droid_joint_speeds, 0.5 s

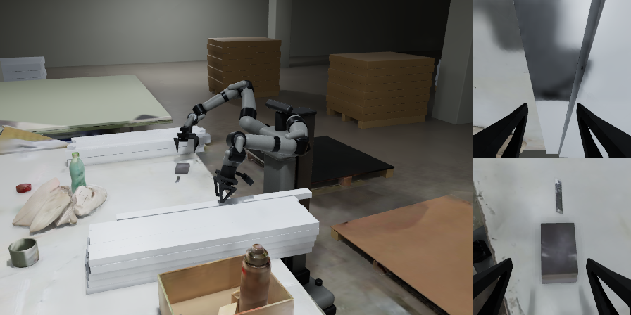R joints -38 130 -42 -122 64 -4 -58, 381 -375 108, 35 51 -79, 83 -56 1, 88. L joints -77 50 -45 -74 -116 -84 19, 554 309 150, 29 -8 -95, 25 97 0, 57. Torso joints 516. Base. Camera 1274 1589 848, -50 -80 -34, -85 53 0

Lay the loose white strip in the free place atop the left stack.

[0.00, 0.00, 0.00, 0.00, 0.00, 0.00, 0.00, 0.00, -0.04, 0.21, 0.10, -0.23, 0.08, -0.16, 0.00, 0.00, 0.000, 0.000, 0.000, 0.000]
